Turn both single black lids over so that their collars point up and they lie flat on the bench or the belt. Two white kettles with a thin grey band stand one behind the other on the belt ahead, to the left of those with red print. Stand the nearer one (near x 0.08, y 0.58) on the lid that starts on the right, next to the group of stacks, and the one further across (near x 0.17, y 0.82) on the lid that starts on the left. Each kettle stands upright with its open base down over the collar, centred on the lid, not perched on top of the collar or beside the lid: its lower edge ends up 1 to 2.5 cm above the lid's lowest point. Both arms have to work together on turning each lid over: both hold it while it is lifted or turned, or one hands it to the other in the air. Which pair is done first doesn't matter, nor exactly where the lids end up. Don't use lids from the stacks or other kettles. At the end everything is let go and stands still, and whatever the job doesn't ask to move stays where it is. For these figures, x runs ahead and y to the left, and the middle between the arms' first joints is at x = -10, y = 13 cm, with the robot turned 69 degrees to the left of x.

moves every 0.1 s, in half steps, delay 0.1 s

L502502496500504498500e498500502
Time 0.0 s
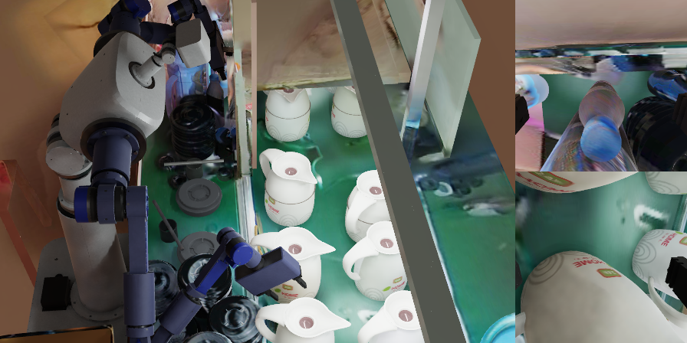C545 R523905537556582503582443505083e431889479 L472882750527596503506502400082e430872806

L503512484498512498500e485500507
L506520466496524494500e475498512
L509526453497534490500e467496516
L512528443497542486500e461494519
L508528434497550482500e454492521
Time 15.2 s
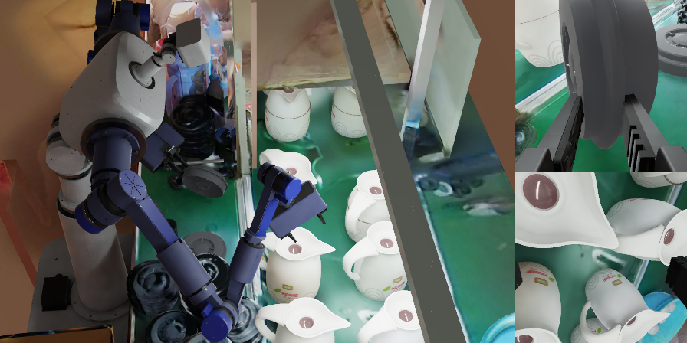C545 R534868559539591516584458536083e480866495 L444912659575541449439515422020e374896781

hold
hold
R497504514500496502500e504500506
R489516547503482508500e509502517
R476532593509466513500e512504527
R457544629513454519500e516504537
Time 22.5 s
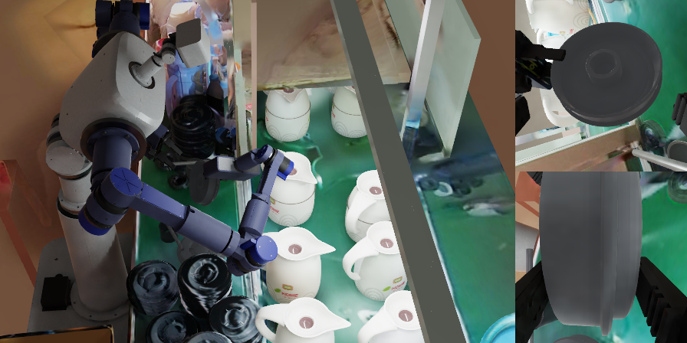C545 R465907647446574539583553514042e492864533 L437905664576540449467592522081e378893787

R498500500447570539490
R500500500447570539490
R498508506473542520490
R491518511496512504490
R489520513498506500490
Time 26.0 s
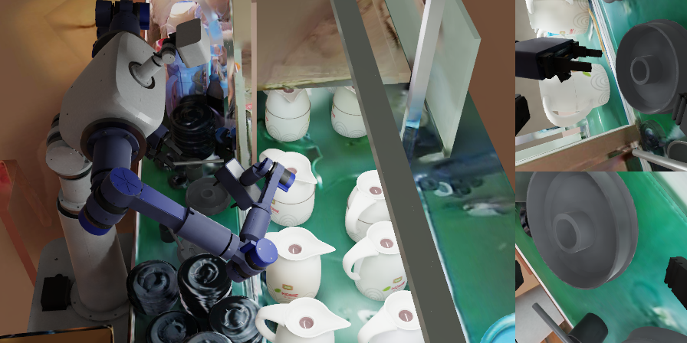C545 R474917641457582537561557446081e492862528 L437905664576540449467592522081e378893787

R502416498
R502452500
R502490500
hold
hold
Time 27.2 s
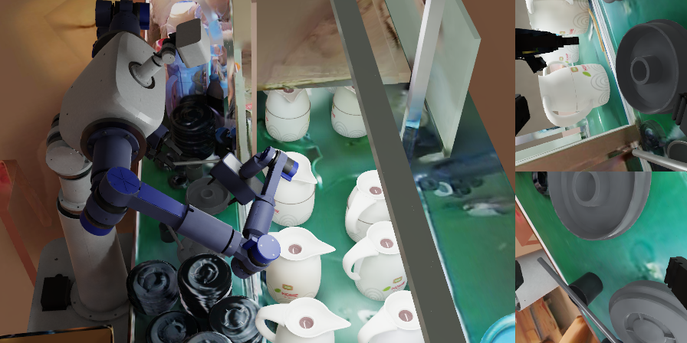C545 R469912628447582523574557464081e494859526 L437905664576540449467592522081e378893787

R464524411501452512500e487518483
R464520413503454514500e487516483
R467512422505458516500e489514485
R475506432505464516500e491512489
R481504449503472512500e493510491
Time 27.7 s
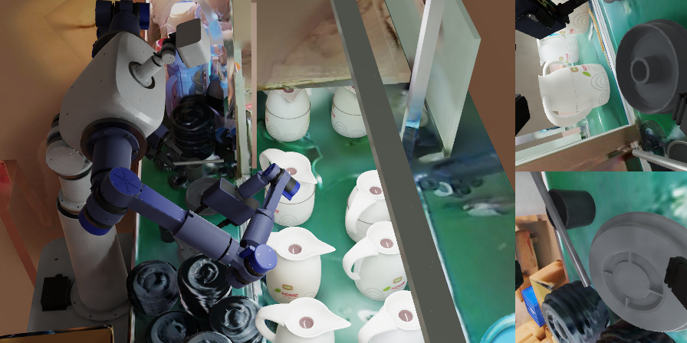C545 R460916606432573499573568499081e491863522 L437905664576540449467592522081e378893787

R488502471502484506500e496506496
R495500490e498502496
hold
hold
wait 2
R500500500500500500469
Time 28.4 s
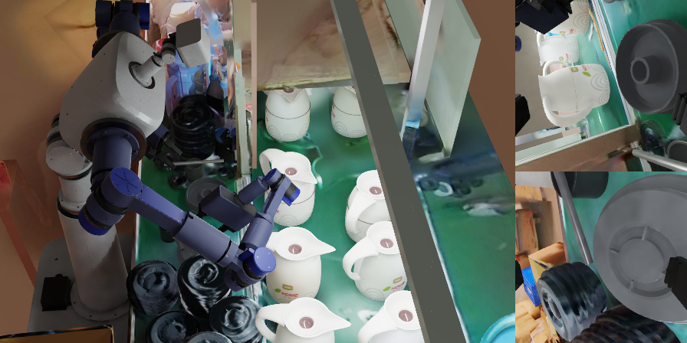C545 R459916602430571495571570504081e490864521 L437905664576540449467592522081e378893787

R500500500500500500469
R500500500500500500482
R500500500500500500495
hold
hold
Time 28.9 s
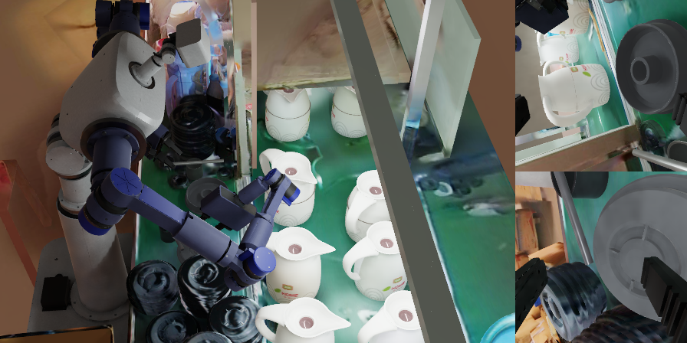C545 R459916602430571495571570504053e490864521 L437905664576540449467592522081e378893787

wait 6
R492518497e494510496
R477552490e483524487
R473556486e481524485
R485528491e491512491
R496506498
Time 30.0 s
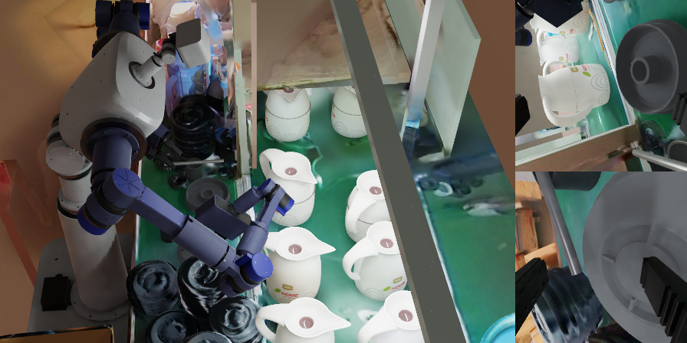C545 R454925600429571494570571504053e487867520 L437905664576540449467592522081e378893787

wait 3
R502502500
R500504500
R500504500
R500504500
R500504500
R500504502
R500506502
R500506500
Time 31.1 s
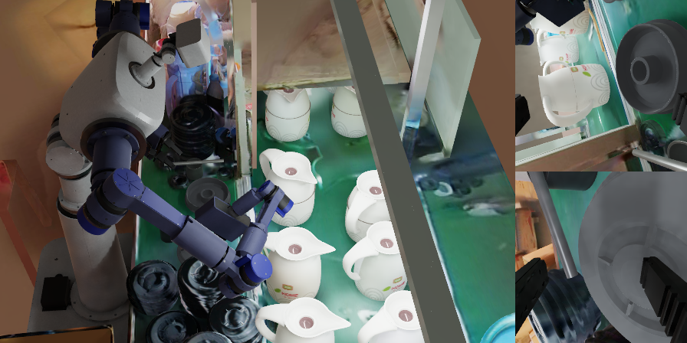C545 R454926600430571495571571504052e487868519 L437905664576540449467592522081e378893787

R502504500
R500500500
hold
hold
hold
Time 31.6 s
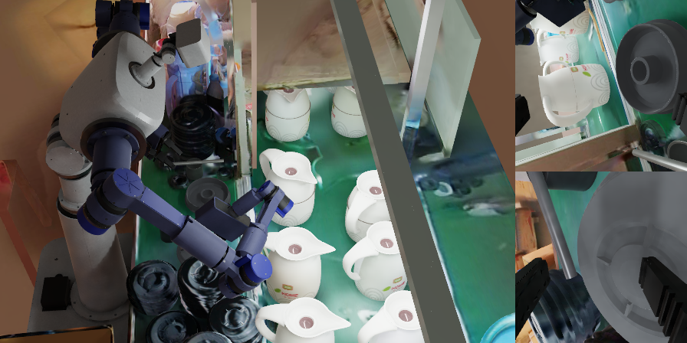C545 R454926600430571495571571505051e487868520 L437905664576540449467592522081e378893787

R508502505
R515502509
R517502509
R517502509
R517502509
R517502509
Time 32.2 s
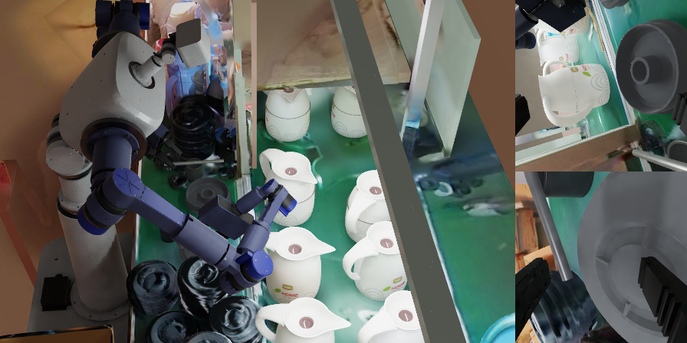C545 R457926602429570495570572505050e488868523 L437905664576540449467592522081e378893787

R517502509
R517502509
R510502505
R510504505
R512502505
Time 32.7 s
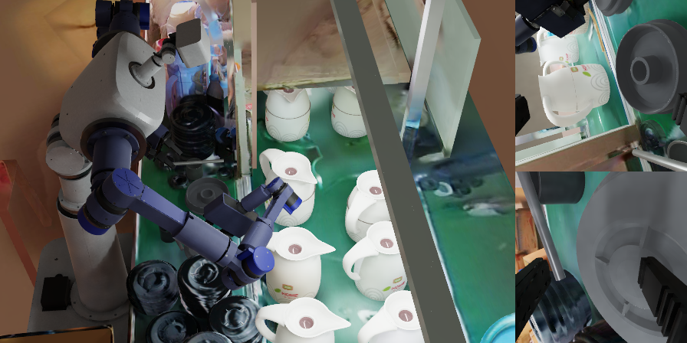C545 R460926604429570495570572505050e489867525 L437905664576540449467592522081e378893787

R512502505
R512502505
R512502505
R510502505
R508502505
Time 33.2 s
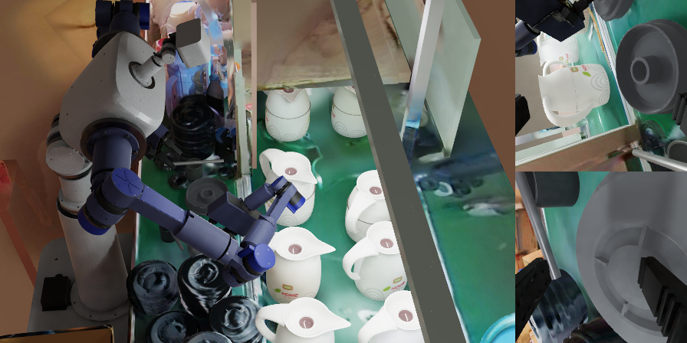C545 R463926605429570495570571505050e489867527 L437905664576540449467592522081e378893787

R508502505
R508502505
R508500505
R506500502
R506502502
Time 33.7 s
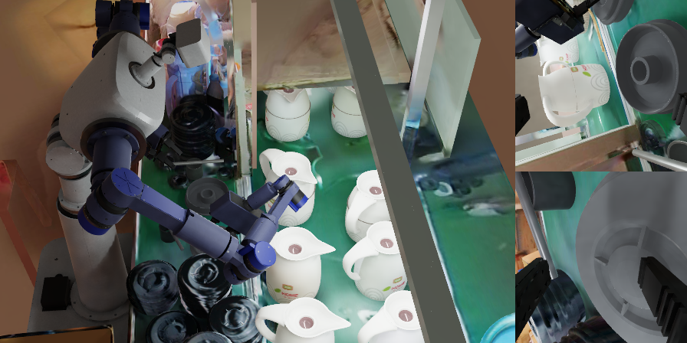C545 R465926606429570495570571505050e490866528 L437905664576540449467592522081e378893787

R506502502
R504500502
R504502502
R506502502
R506502502
